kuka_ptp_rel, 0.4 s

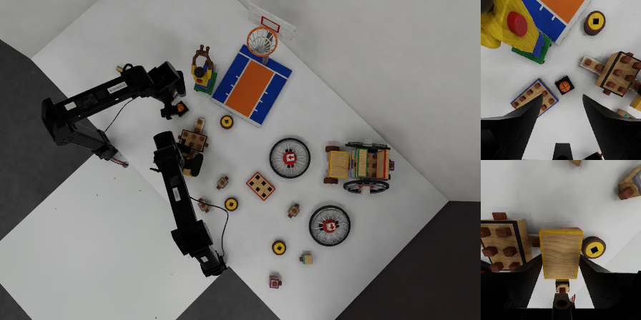R joints 65 115 96 -70 2 127, 166 53 51, -1 1 -100, -88 -48 0, 63. L joints -12 88 73 -60 5 24, 315 224 111, 20 -13 -97, -59 -81 -1, 69. Camera 244 -179 1233, 8 7 -99, 71 -70 0

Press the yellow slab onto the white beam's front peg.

R: PTP_REL {A1 -1.44, A2 -1.15, A3 -1.61, A4 0.80, A5 -0.23, A6 -1.63}
R: GRIP(21.8)
L: GRIP(68.3)
